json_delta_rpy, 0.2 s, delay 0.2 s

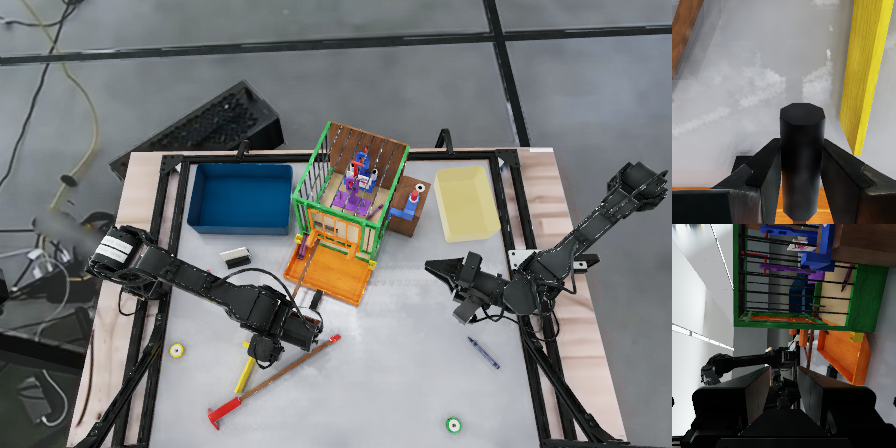R -11 -190 191, 43 89 -15, 1 -17 -98, 26. L -94 129 71, 15 -6 -99, 38 93 0, 20. Camera -277 -1 1026, 40 1 -92, -1 -100 -1

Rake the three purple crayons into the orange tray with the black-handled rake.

{"right": {"grip": 0.33}, "left": {"position": {"x": -3.3, "y": -0.3, "z": 0.7}, "grip": 0.00}}
